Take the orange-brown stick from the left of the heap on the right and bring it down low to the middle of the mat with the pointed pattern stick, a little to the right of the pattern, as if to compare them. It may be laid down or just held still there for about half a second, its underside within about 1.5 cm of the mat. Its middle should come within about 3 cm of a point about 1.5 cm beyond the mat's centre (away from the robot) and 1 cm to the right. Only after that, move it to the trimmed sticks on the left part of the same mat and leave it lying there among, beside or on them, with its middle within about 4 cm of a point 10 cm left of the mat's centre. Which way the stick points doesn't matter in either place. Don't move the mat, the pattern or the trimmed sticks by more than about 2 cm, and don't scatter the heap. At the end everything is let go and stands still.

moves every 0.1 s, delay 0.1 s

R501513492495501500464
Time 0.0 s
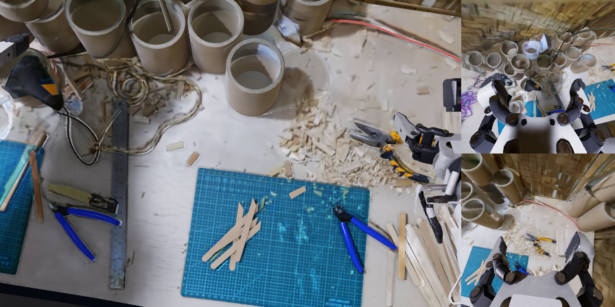C579 R571685300497562579600501504115e575679179 L428648322531557576592501461120e390656211

R502527485489501500465
R502533482487501500476
R503533482487501499460
R502533481486502499465
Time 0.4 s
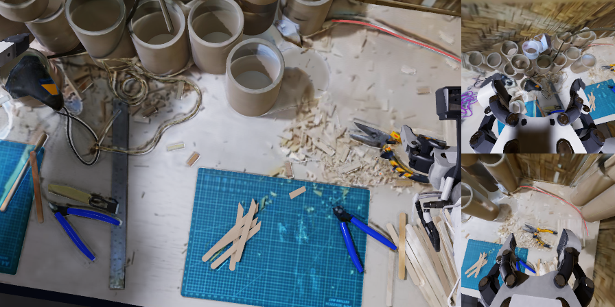C579 R572697294498575567600501501066e576679178 L428648322531557576592501461120e390656211

R502530483488502500477
R501529483488501500463e510498501
R502532480485501500468e513497503
R502526484487501499479
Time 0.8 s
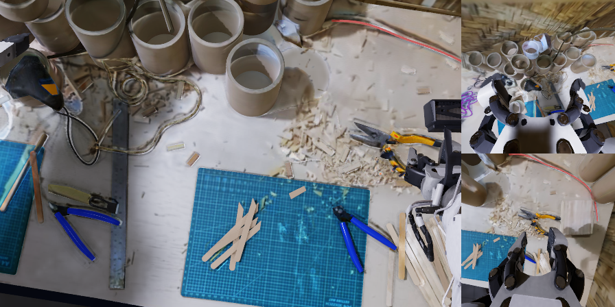C579 R572708287499585553600502499025e577679178 L428648322531557576592501461120e390656211

R501524486488502499495
R501528483485502499500
R500521488489501500500e514497508
R500518490489501500500e517496511
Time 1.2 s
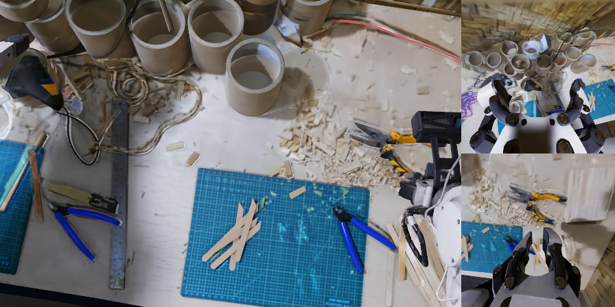C579 R572718280500594535600501496021e582678182 L428648322531557576592501461120e390656211

R502520487487501499500
R500518489489501500500
R502514492490500499500
R502512492490500499500e544477523
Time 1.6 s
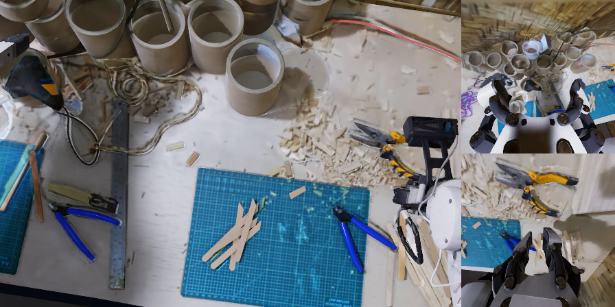C579 R571725276499598521600503494021e590674186 L428648322531557576592501461120e390656211

R505510494491500497500
R504508496493500498500
R501505497496500499500
R502504497495501499500
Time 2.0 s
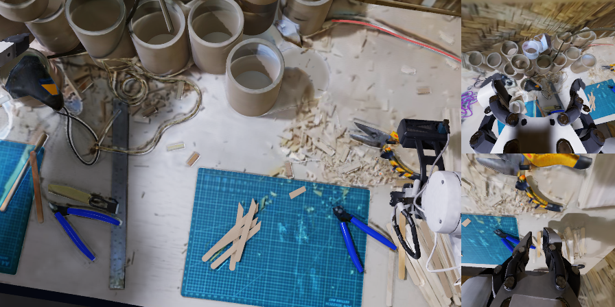C579 R572728274501599512600500494021e601668193 L428648322531557576592501461120e390656211

R500505496493501500500e519483521
R503505498492500499500
R504504499492500498500
R502504498493501499500
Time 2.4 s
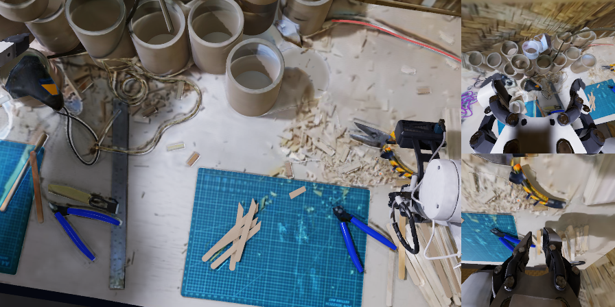C579 R572731272500600500600500492021e606663199 L428648322531557576592501461120e390656211

R503501500497500499500
hold
hold
hold
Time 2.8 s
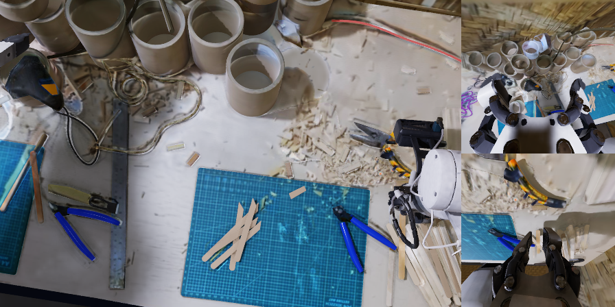C579 R572731272501600498600499492021e608661201 L428648322531557576592501461120e390656211

hold
R500505494
R500510487500498500500
R500513486
R500513491e509491500
R500509496e510488506
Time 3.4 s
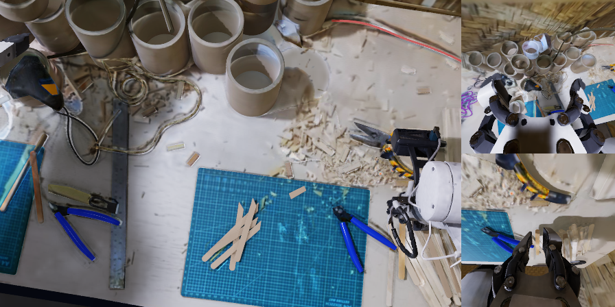C579 R572736268500600497600500494021e609660200 L428648322531557576592501461120e390656211

R504506499
R502502501
hold
hold
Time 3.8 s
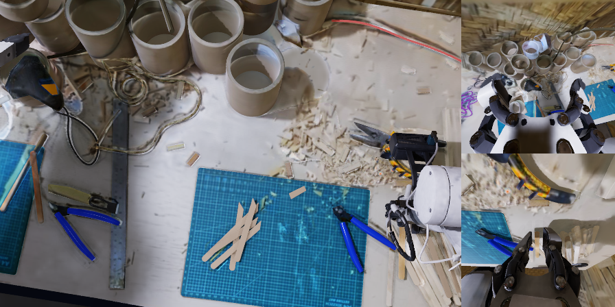C579 R573736268501600497600499494021e610659201 L428648322531557576592501461120e390656211

hold
R500500500500500500479
R500500500500500500479
R500500500500500500490
R500500500500500500492
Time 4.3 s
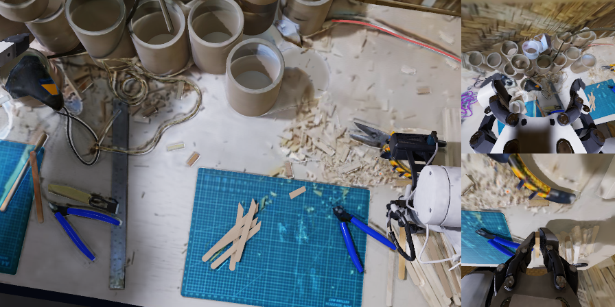C579 R573736268501600497600499494008e611658201 L428648322531557576592501461120e390656211

R500500500500500500492
R500500500500500500492
R500496501
R500491502
R496486507e507488512
R493483511e507486517
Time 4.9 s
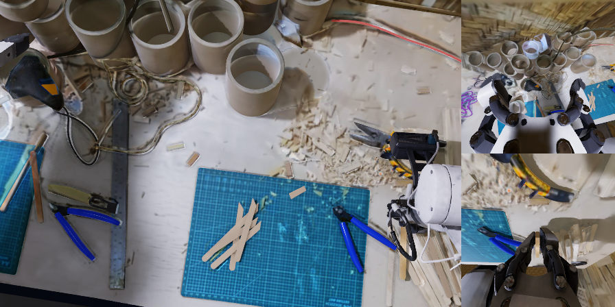C579 R571733269501600497600499494008e612657203 L428648322531557576592501461120e390656211

R497488509
R499494504
hold
hold
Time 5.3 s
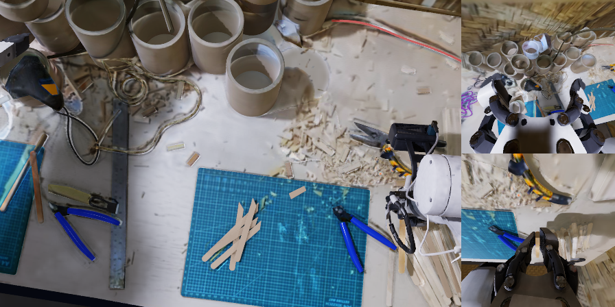C579 R571731271501600497600499494008e612655207 L428648322531557576592501461120e390656211

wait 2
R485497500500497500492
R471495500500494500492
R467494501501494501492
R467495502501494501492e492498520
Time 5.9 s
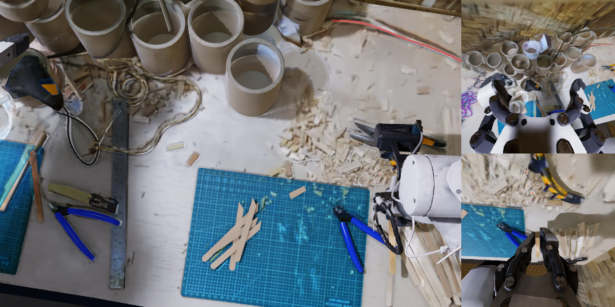C579 R563729270501600497600499499008e610656210 L428648322531557576592501461120e390656211

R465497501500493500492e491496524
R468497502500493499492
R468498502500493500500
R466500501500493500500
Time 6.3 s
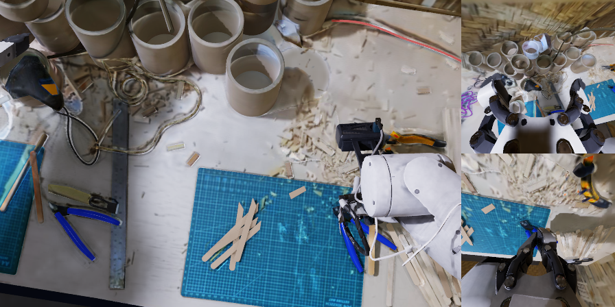C579 R550728271502600497600499508000e606655218 L428648322531557576592501461120e390656211

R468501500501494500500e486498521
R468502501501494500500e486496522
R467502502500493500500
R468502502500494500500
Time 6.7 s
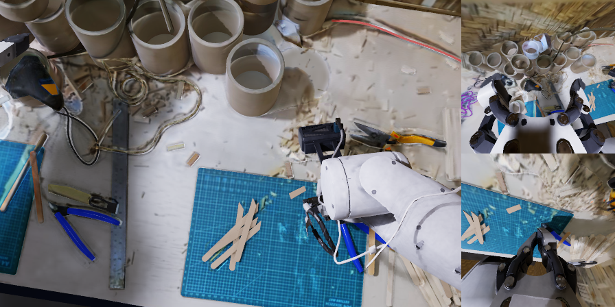C579 R536729271501600497599499517000e600656225 L428648322531557576592501461120e390656211

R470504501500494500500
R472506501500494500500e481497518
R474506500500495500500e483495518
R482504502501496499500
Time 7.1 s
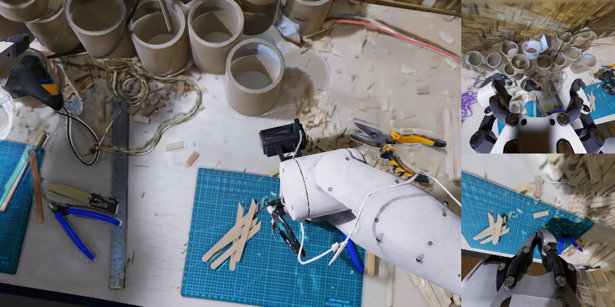C579 R525731271502600497597499525000e592657231 L428648322531557576592501461120e390656211

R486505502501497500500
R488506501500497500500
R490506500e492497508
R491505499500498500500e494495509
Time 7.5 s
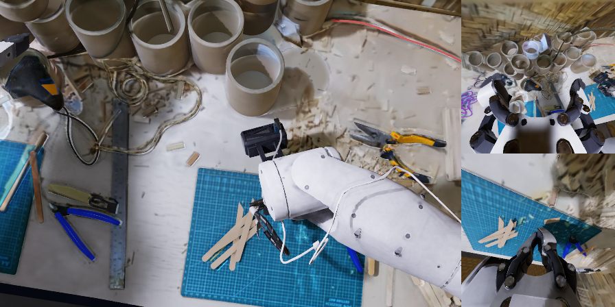C579 R520733271501600497596499528000e588656234 L428648322531557576592501461120e390656211

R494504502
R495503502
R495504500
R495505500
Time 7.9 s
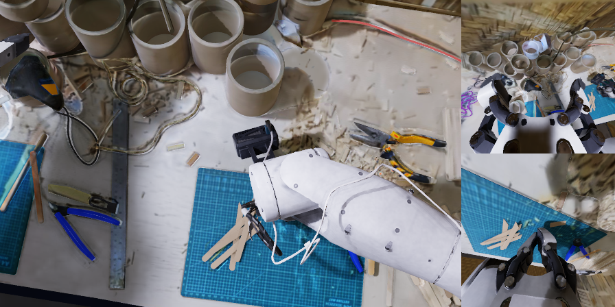C579 R518734272502600498596499529000e586655236 L428648322531557576592501461120e390656211

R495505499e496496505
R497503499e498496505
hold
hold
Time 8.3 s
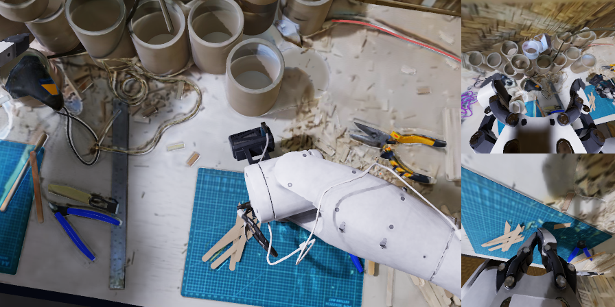C579 R517735272502600498596499529000e587654237 L428648322531557576592501461120e390656211

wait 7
R511489500500504500520
R522479500500508500520
R532480502500510500516
R534486501500510500500
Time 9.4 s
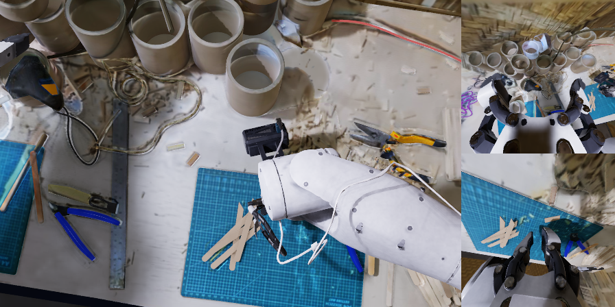C579 R524730272502600498598499521019e592652235 L428648322531557576592501461120e390656211

R525493499500507500500
R525495499500506500500
R530496498500508500500e524490489
R526498498500507500500e519490492
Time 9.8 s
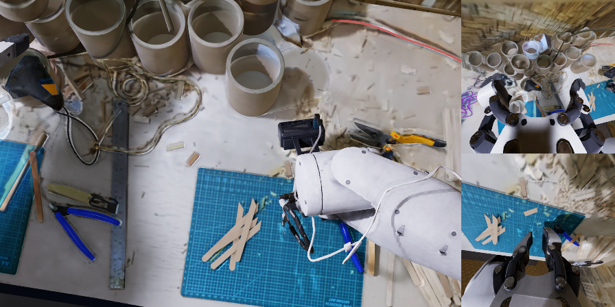C579 R536727272501600498600499509019e601649231 L428648322531557576592501461120e390656211

R526498499500506500500
R531498499499508500500
R526499499499507499500
R523501498500506500500
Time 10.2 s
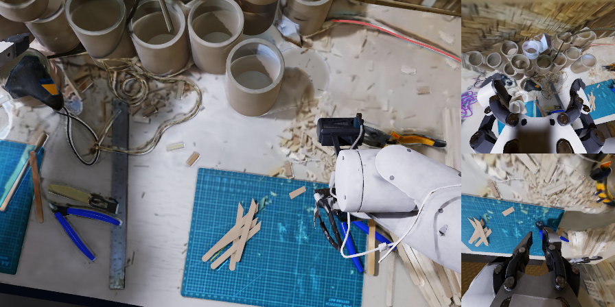C579 R547726272501600498600499500019e609646225 L428648322531557576592501461120e390656211

R523501497500507501500
R526502497499507500500
R515501497499504500500
R511503498500503500500
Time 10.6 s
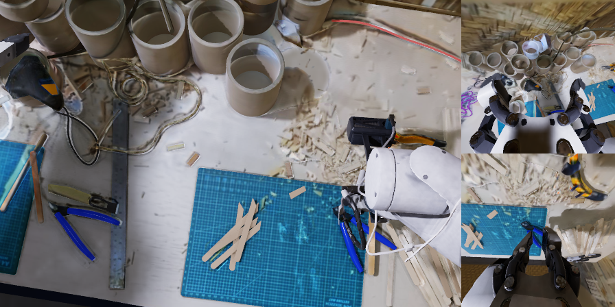C579 R554726272501600498600499492019e612645221 L428648322531557576592501461120e390656211

R511505498500503500500
R512505497499503500500
R510504497499503500500
R508504498499503500500
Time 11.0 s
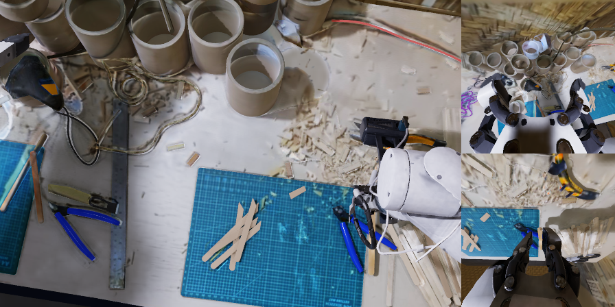C579 R558727272501600498599499489019e614645219 L428648322531557576592501461120e390656211

R507504498
R507503498500502500500
R508503498500503500500
R506503497
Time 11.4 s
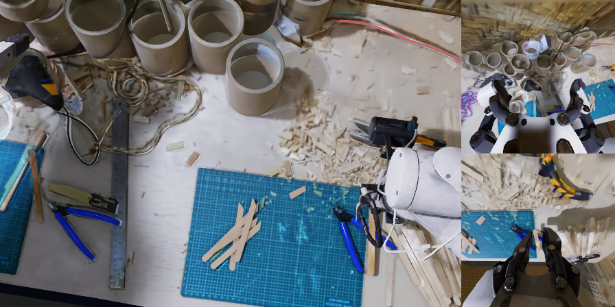C579 R561728272501600498599499486019e614645218 L428648322531557576592501461120e390656211

R503502497
R501502498
R501501498
R501501498
R500501498
R500501498
R500501498
R500501498
R500501498
R500501498
hold
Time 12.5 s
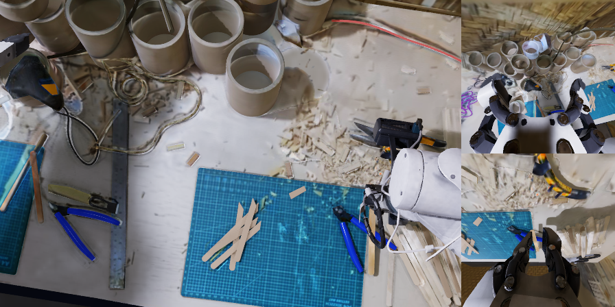C579 R562729271501600498599499485019e615645217 L428648322531557576592501461120e390656211

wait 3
R495501498503496500500
R491501496507492499500
R491504492506493499500
R494507491504495500500
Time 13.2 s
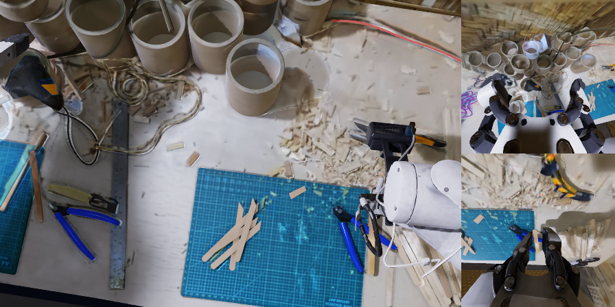C579 R559729270501600505600499492019e615645215 L428648322531557576592501461120e390656211

R498509494
R500511496
R500510498
R500508499e496509496
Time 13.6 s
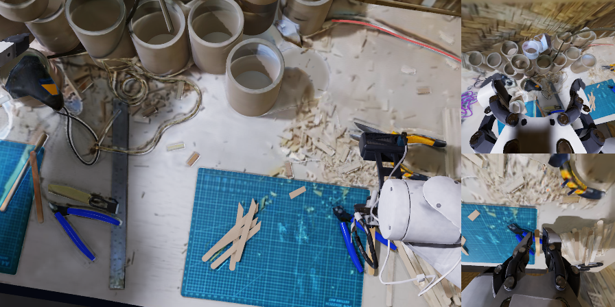C579 R559733269501600507600499494019e615647213 L428648322531557576592501461120e390656211

R500504499e497508496
R499502499
R499501500499500500480
R499500500500500500480
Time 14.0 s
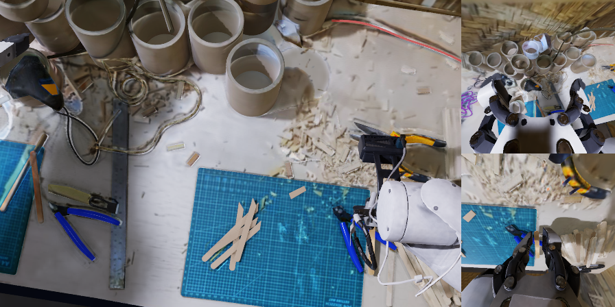C579 R559734268501600506600499494010e615649212 L428648322531557576592501461120e390656211

R500500501500500500490
R500499501500500500492
R501500501500500500492
R500500501500500500492
R500495502
R500490502
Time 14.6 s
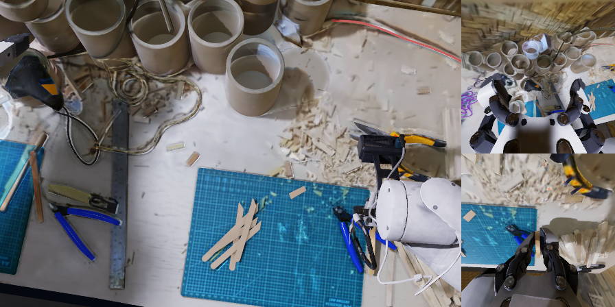C579 R559734268501600505600499494009e614648214 L428648322531557576592501461120e390656211

R496485505497498500492
R492484507493497500492
R494489509496498500492
R498495507
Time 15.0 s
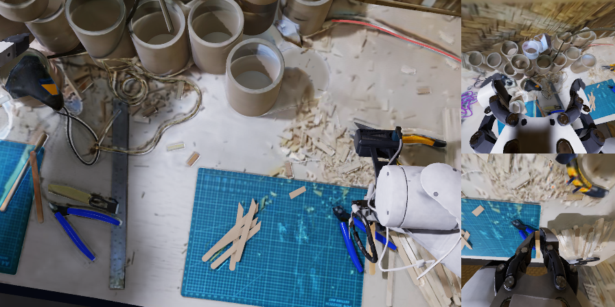C579 R557728270501600500600499497009e613647217 L428648322531557576592501461120e390656211

hold
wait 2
R485498500500496500492
R470496500500492500492
R461494500501491500492
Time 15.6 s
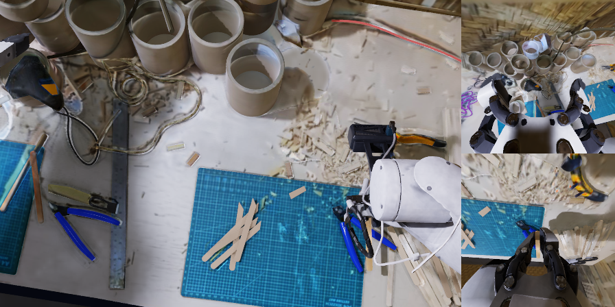C579 R549728270501600499600499503009e611647221 L428648322531557576592501461120e390656211

R477496501501495500492
R477500501500494500492
R471503501500492500492
R461503500501491500492
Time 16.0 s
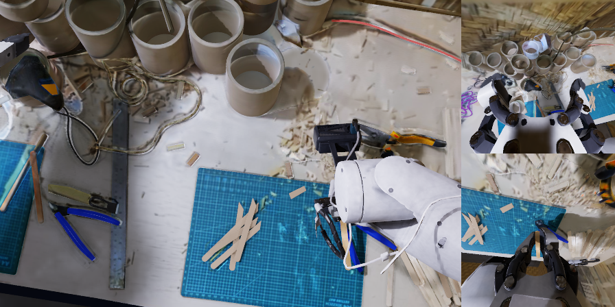C579 R540727270501600500599499511009e605649226 L428648322531557576592501461120e390656211

R477501500501495500492
R478505500501494500492
R476509501500493500492
R472509499500493500492
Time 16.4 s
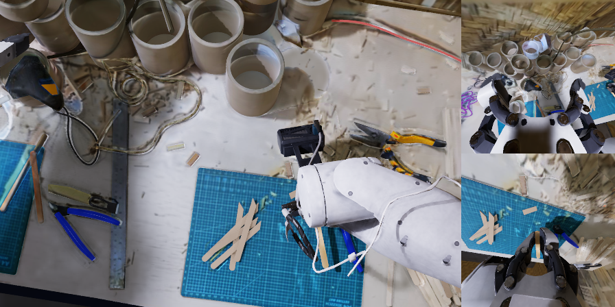C579 R528730270501600500598499522009e597651232 L428648322531557576592501461120e390656211

R479507501501495500492
R487504501501497500492e490498509
R490505500500497500492e492497508
R492506501
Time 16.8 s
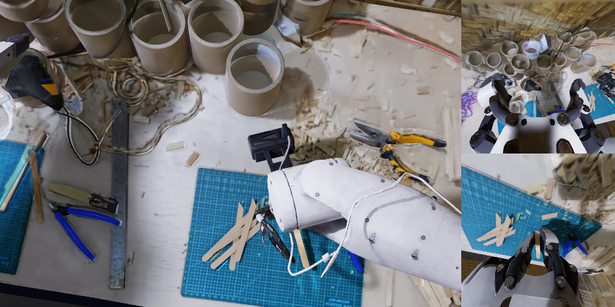C579 R523732270501600501597499526009e592653235 L428648322531557576592501461120e390656211

R492506501500498500492
R493506500500498500492
R494506499500498500492
R495505499
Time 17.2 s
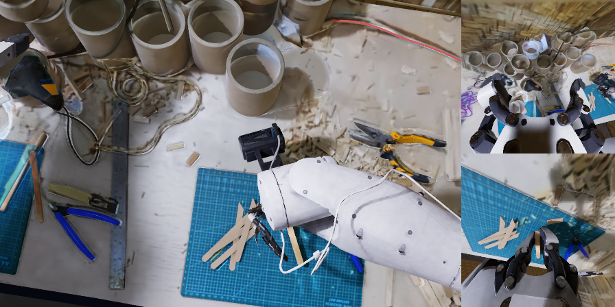C579 R520734271501600501596499529009e590653236 L428648322531557576592501461120e390656211

R496505499
R496506499
R496505499
R498503499
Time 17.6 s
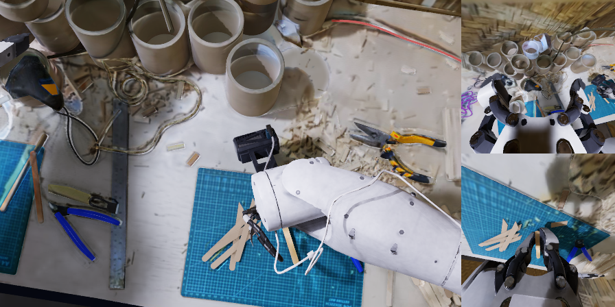C579 R518735271501600501596499529009e588654236 L428648322531557576592501461120e390656211

R499502499
hold
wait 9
R490492500500498500492
R479485500500497499492
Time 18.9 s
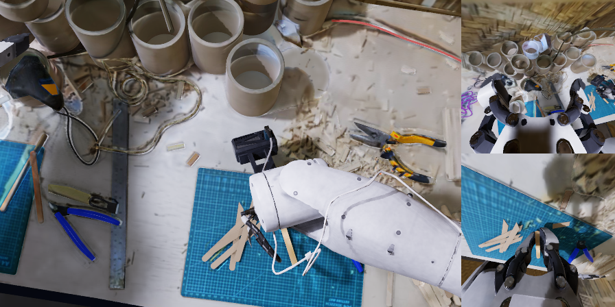C579 R517736270501600500595499530009e586654237 L428648322531557576592501461120e390656211

R468486501500497500492
R464491502500497500492
R464495501499497499492
R477496501
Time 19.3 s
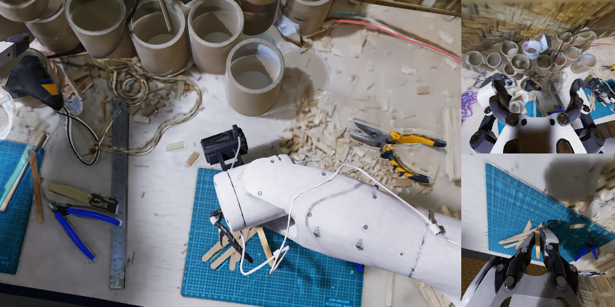C579 R502731270501600499594499535009e576653242 L428648322531557576592501461120e390656211

R480500502500498500492
R480503501499498499492
R477503500499497500492e476496507
R482503499
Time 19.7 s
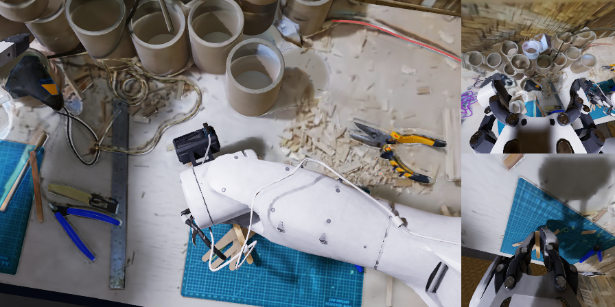C579 R494733270501600498593499538009e568653244 L428648322531557576592501461120e390656211

R490501503
R491502502500499499492
R492503501
R493503500
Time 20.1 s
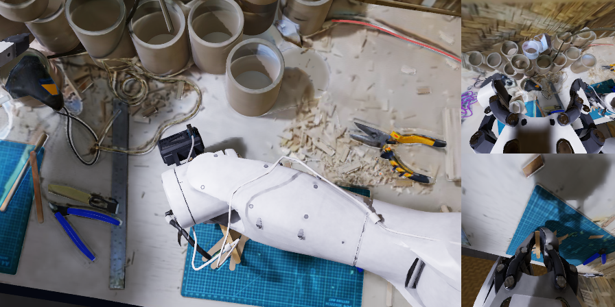C579 R491733271502600499592498539009e563653245 L428648322531557576592501461120e390656211

R494504500
R494504499
R496502499500499500492e496496503
R497503500e497496503
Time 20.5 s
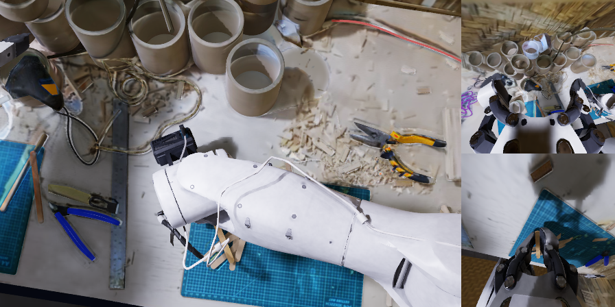C579 R488735270502600498592499539009e560653245 L428648322531557576592501461120e390656211

R498503503
R498502502
hold
hold
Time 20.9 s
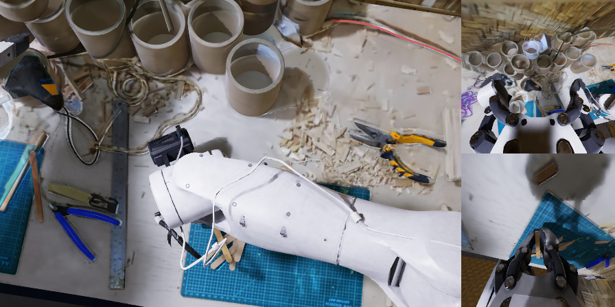C579 R488736271502600499592498540009e559652245 L428648322531557576592501461120e390656211

hold
R500500499499500500516
R500500499499500500516
R500500500500500500513
hold
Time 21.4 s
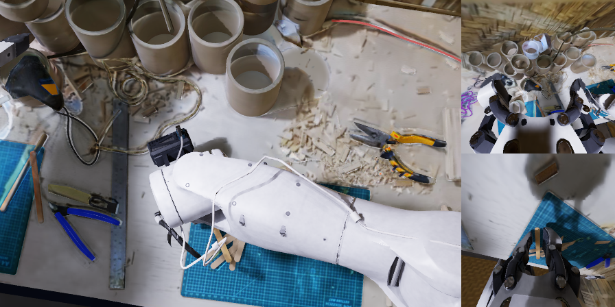C579 R488736271502600498592499540023e559652245 L428648322531557576592501461120e390656211

hold
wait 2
R500492500
R500484500
R502471504500500500513
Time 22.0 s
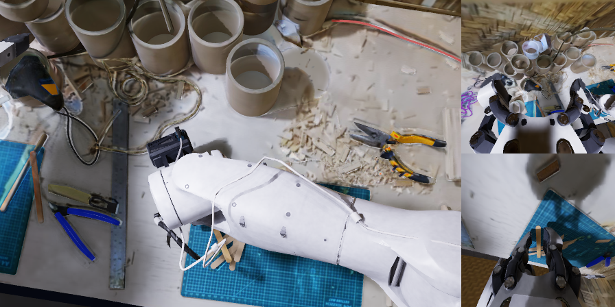C579 R488733270502600498592499540023e560650246 L428648322531557576592501461120e390656211

R503462508500500500513
R504462512501501501514
R505467512501501501507
R504482508e506483509
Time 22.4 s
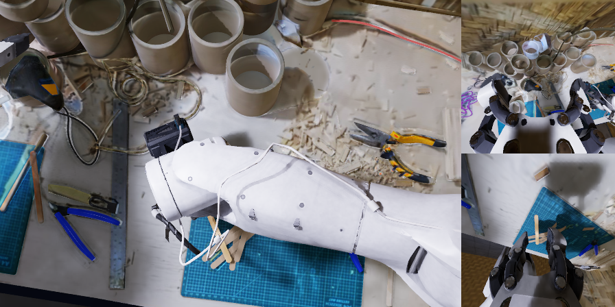C579 R489720272502600497592499539040e563645250 L428648322531557576592501461120e390656211

R501493505e502489506
R502499503
hold
hold
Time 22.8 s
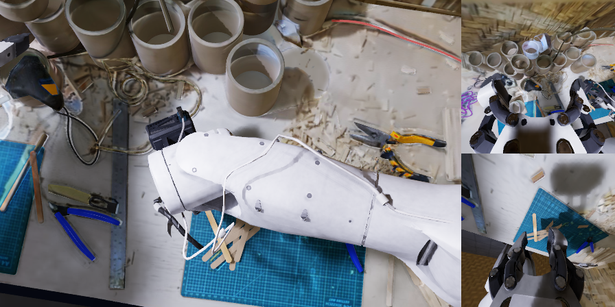C579 R490719273502600498592499539040e564642252 L428648322531557576592501461120e390656211

hold
hold
hold
hold
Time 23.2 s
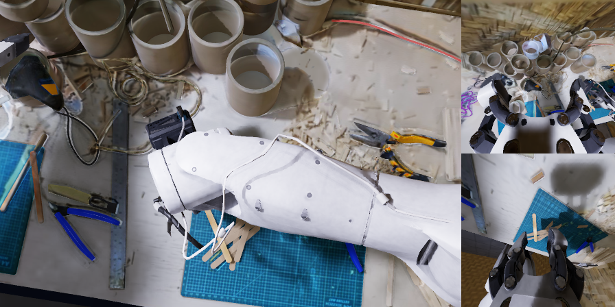C579 R490718274502600498592499539040e564642252 L428648322531557576592501461120e390656211

hold
hold
hold
hold
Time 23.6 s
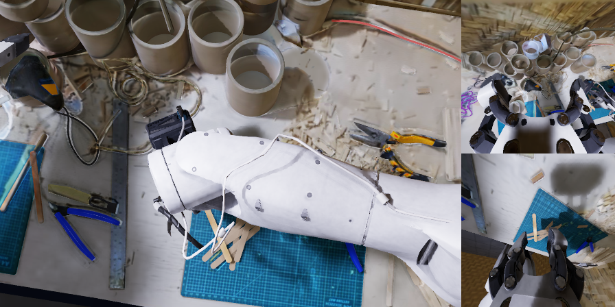C579 R490718274502600498592499539040e564642252 L428648322531557576592501461120e390656211

hold
hold
hold
hold
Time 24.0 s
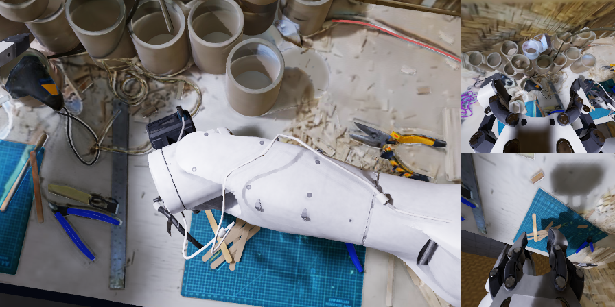C579 R490718274502600498592499539040e564642252 L428648322531557576592501461120e390656211

done
